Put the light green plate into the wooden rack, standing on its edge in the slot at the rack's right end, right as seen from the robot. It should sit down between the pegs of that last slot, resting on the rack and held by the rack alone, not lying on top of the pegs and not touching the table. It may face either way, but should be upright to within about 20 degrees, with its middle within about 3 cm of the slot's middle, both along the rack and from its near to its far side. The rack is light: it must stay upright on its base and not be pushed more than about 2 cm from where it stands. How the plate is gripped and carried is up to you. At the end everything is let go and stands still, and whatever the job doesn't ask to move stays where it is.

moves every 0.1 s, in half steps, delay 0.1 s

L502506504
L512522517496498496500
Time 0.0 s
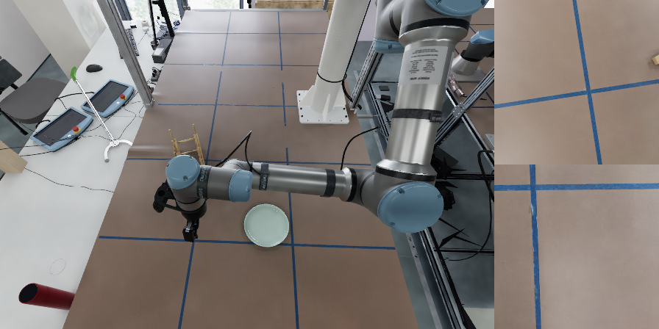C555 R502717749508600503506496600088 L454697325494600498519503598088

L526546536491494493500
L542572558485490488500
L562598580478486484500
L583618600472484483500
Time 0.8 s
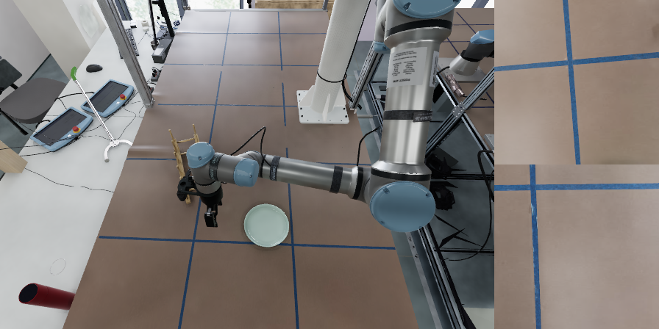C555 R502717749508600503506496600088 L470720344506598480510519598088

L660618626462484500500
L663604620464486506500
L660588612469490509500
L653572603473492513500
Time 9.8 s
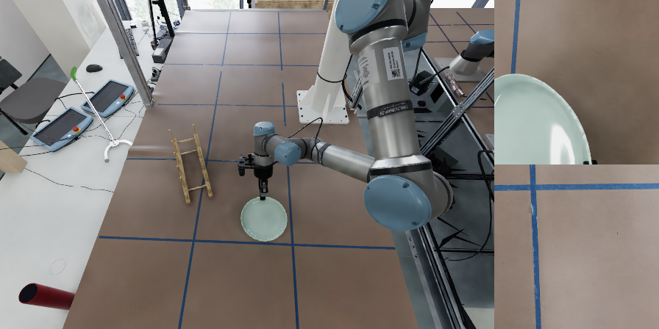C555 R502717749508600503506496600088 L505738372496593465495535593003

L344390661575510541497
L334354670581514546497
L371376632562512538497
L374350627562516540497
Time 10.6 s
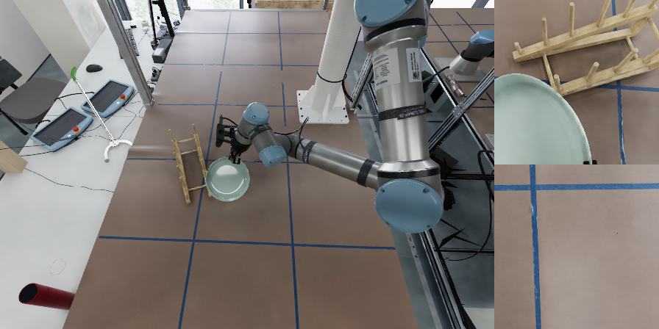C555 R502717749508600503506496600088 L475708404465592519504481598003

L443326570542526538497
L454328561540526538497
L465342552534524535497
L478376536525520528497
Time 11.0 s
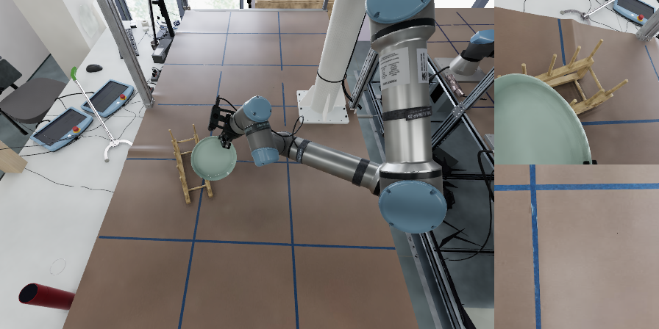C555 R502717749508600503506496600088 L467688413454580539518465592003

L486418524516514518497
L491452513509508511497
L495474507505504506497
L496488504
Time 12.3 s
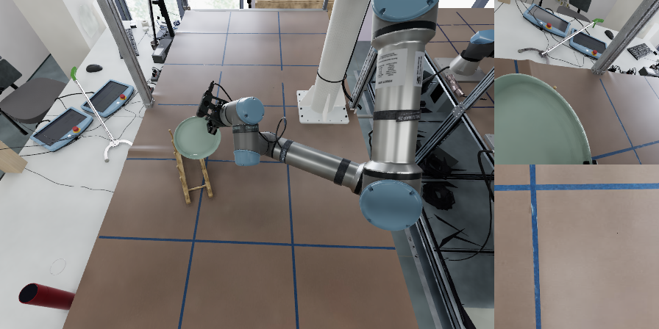C555 R502717749508600503506496600088 L450675429446560559535452580003

L377480655540514522497
L410480626534512517497
L441484590525508511497
L464490558517506506497
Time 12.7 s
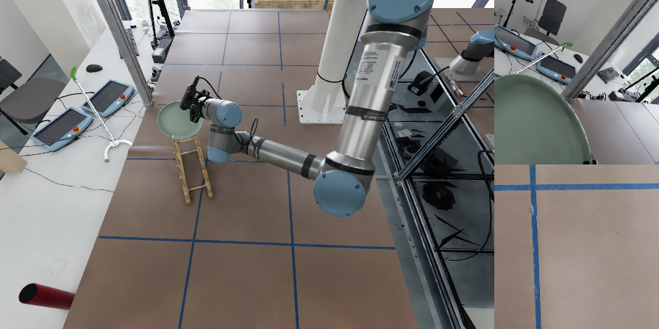C555 R502717749508600503506496600088 L436673446445544571545444570003

L481496532508502503497
L492500517
L497502508
L500502504
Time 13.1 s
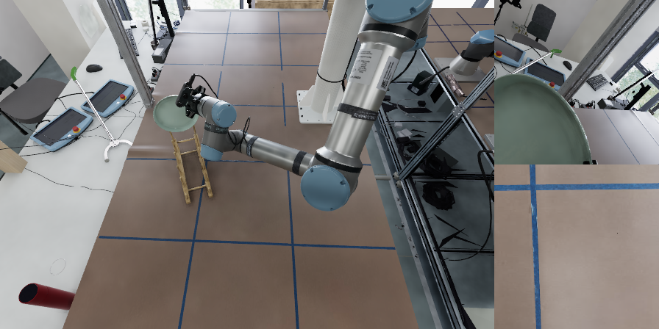C555 R502717749508600503506496600088 L434672450445541573546442567003

hold
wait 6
L500512498
L500524498
L500534496
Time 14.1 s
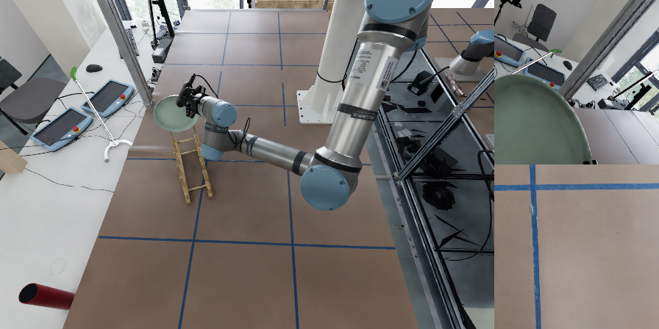C555 R502717749508600503506496600088 L434672450445541573546442567003

L499544494
L501548494
L501548494
L501548494
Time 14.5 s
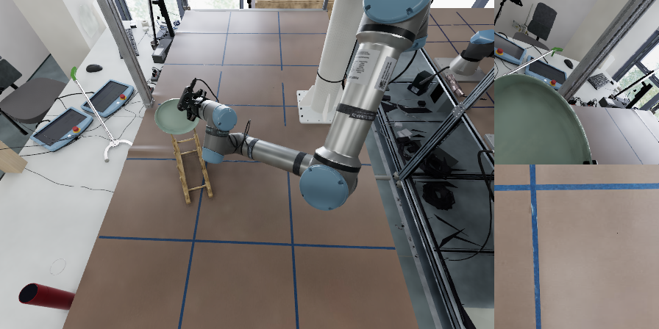C555 R502717749508600503506496600088 L434677450445541573546442567003

L501548494
L499548492
L499548492
L499546494
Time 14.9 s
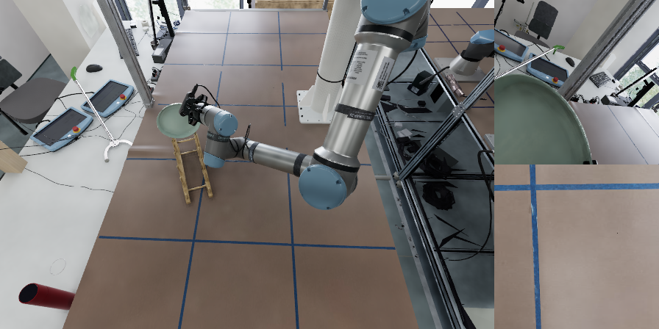C555 R502717749508600503506496600088 L434682449445541573546442567003

L499542494
L500538496
L500534498
L500530498
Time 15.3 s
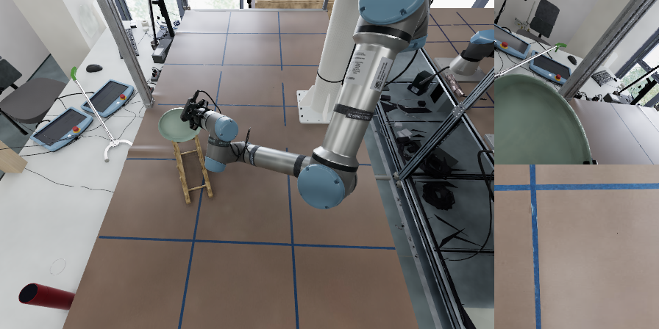C555 R502717749508600503506496600088 L434688448445541573546442567003

L500528498
L500526498
L500522498
L500520500
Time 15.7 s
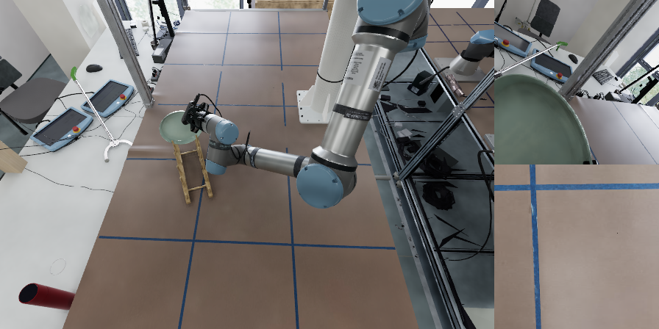C555 R502717749508600503506496600088 L435691448445541573546442567003

L498518500
L498518500
L498516500
L498514500
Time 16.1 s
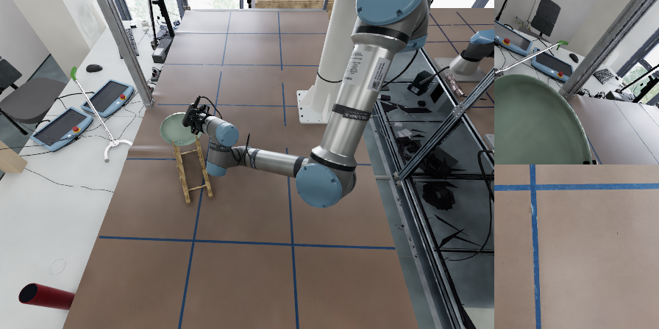C555 R502717749508600503506496600088 L435693447445541573546442567003

L500512500
L500512500
L500510500
L498510500
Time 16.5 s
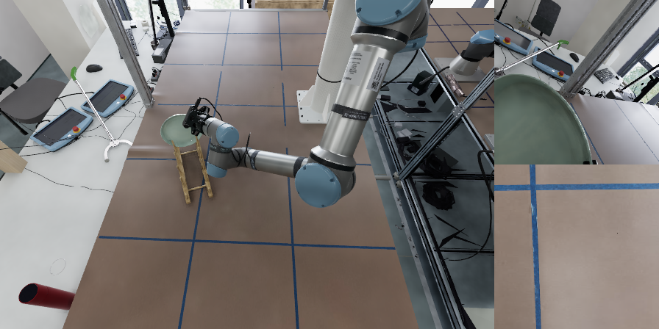C555 R502717749508600503506496600088 L435695447445541573546442567003

L498510500
L498508500
L498508500
L500508500
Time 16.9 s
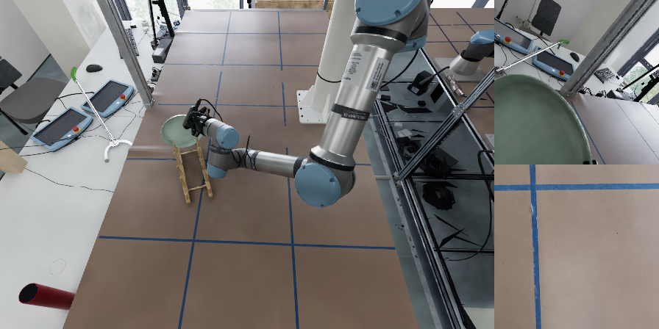C555 R502717749508600503506496600088 L435696447445541573546442567003

L500508500
L500508500
L498508500
L498508500
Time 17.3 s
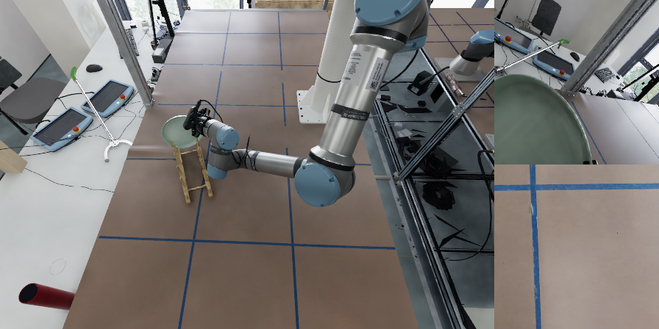C555 R502717749508600503506496600088 L435697447445541573546442567003

L498506502
L498504502
hold
hold
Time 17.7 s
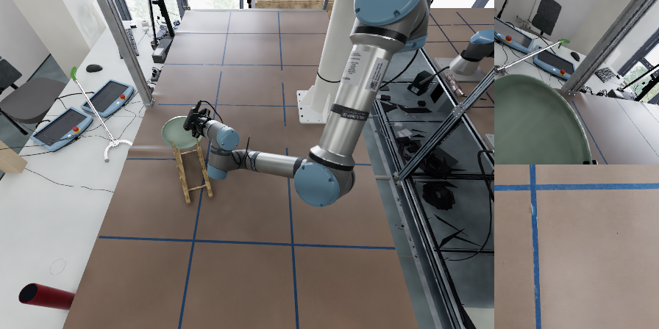C555 R502717749508600503506496600088 L435698447445541573546442567003

hold
L500502500500500500527
L500500500500500500527
L502500498500500500540
L502500498500500500540
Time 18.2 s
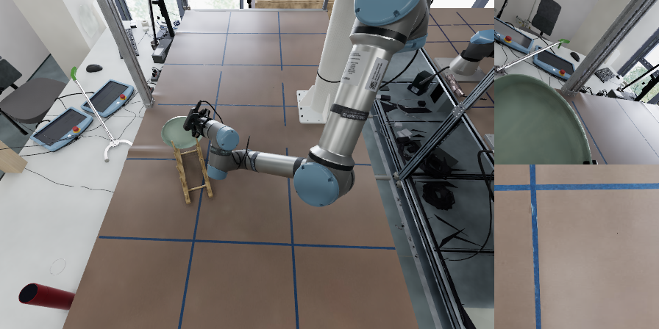C555 R502717749508600503506496600088 L435698447445541573546442567017

L509494489500500500540
L514490480500500500540
L514490480500500500528
L518486476500500500540
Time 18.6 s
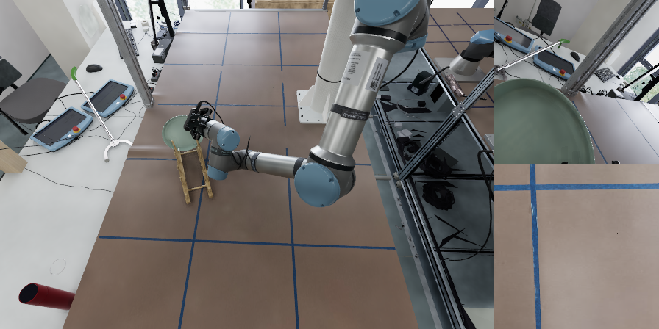C555 R502717749508600503506496600088 L436697446445541573546442567056

L517484474500500500531
L517484474500500500518
L517484474500500500517
L517484474500500500505
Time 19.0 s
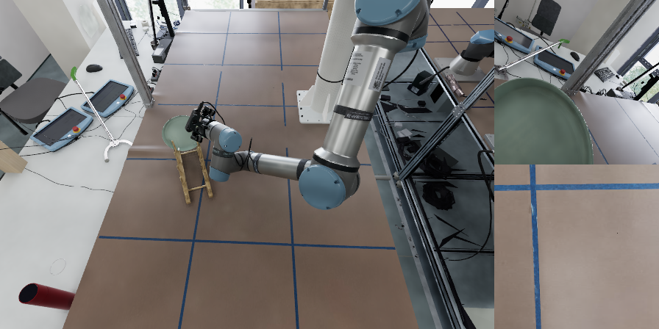C555 R502717749508600503506496600088 L437696444445541573546442567085

L516484476
L512486481
L512478483
L510470483
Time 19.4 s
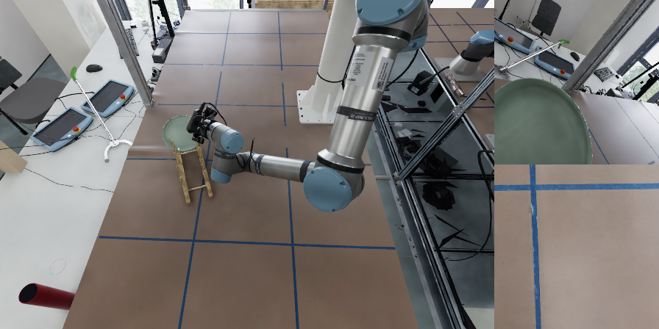C555 R502717749508600503506496600088 L439695441446541573546442567088

L510462483
L510456483
L509464485
L507474489
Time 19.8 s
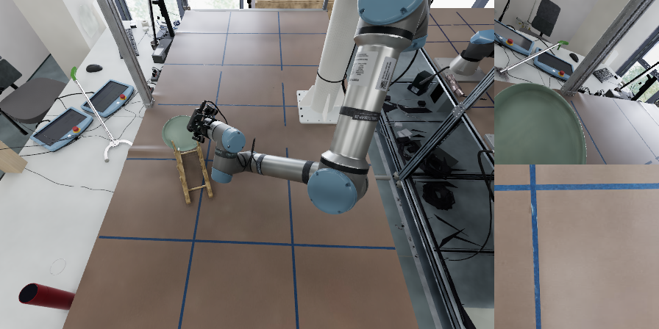C555 R502717749508600503506496600088 L440691440446541573546442567088

L503484492
L501490494
L502494496
hold
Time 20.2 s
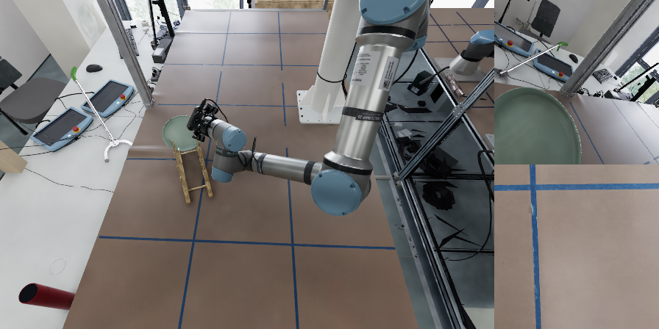C555 R502717749508600503506496600088 L441688439446541573546442567088

hold
hold
hold
hold
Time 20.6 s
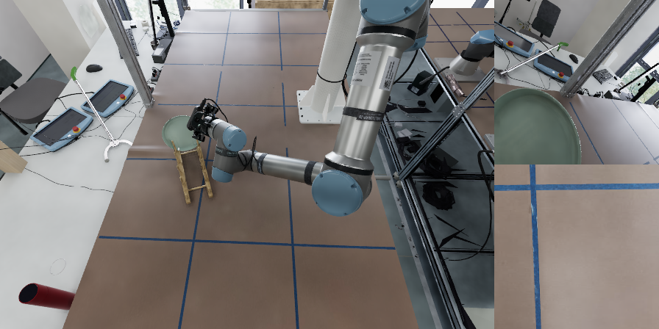C555 R502717749508600503506496600088 L441688438445541573546442567088

hold
hold
hold
hold
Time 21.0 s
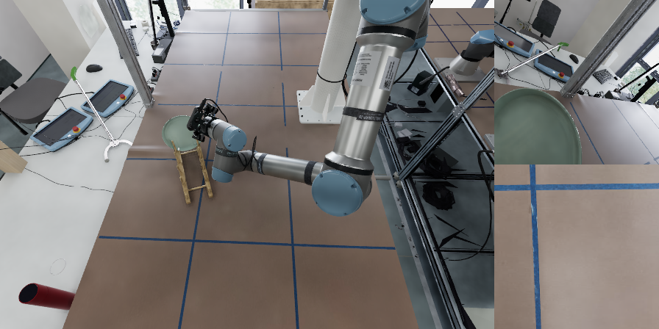C555 R502717749508600503506496600088 L441688438445541573546442567088

hold
hold
hold
hold
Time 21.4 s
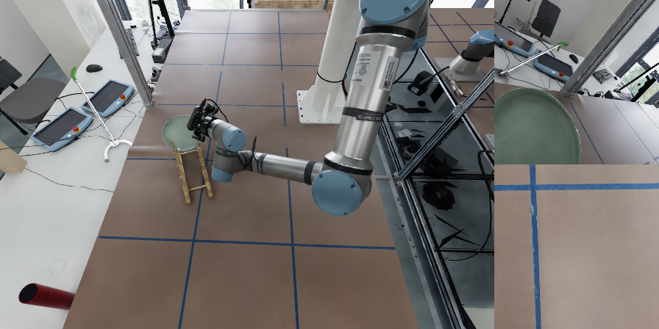C555 R502717749508600503506496600088 L441688438445541573546442567088

hold
hold
hold
hold
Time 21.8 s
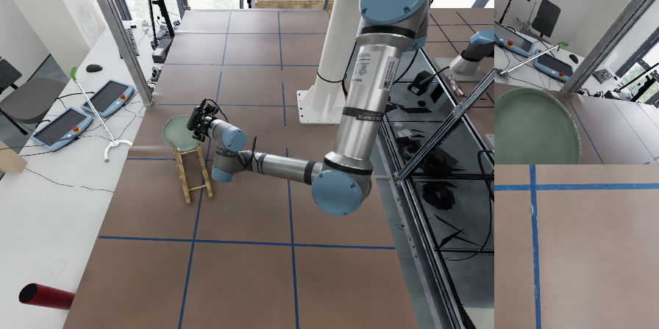C555 R502717749508600503506496600088 L441688438445541573546442567088

done
